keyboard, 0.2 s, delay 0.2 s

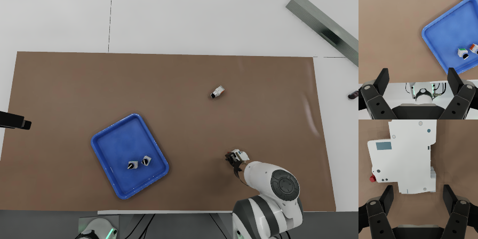R 265 727 -106, 0 100 0, 51 0 -86, 71. L -417 391 44, 1 100 -8, 100 -1 -5, 87. Camera 751, 2 99 15, 100 -2 0

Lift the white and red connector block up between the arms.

R> r1 x1
